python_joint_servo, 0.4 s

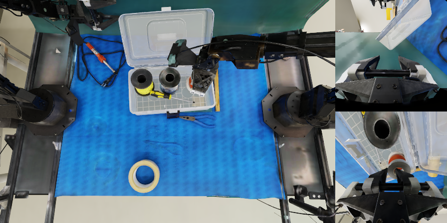R joints -15 9 19 1 61 3, 95 -107 97, -1 2 -100, 95 -32 -1, 23. L joints 80 17 37 80 -77 56, 336 206 163, 9 -99 -9, 1 9 -100, 62. Camera -138 10 678, 20 0 -98, 1 -100 0
right.servo_j([-0.263, 0.155, 0.333, 0.020, 1.071, 0.048])
right.gripper.move(0.023)
left.servo_j([1.399, 0.294, 0.652, 1.402, -1.340, 0.970])
left.gripper.move(0.062)

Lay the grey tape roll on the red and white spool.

right.servo_j([-0.267, 0.219, 0.381, 0.023, 0.956, 0.038])
right.gripper.move(0.000)
